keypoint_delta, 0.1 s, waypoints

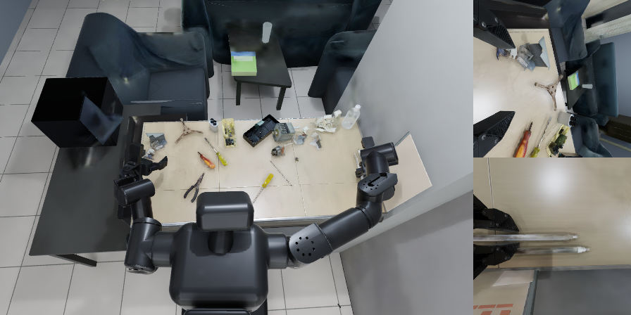R 661 1242 578, 18 97 16, 98 -19 6, 20. L -350 1146 631, 24 59 77, 95 0 -30, 103. Camera 1260, 2 88 47, 100 -2 0

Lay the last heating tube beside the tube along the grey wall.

R490470500505499500496500499
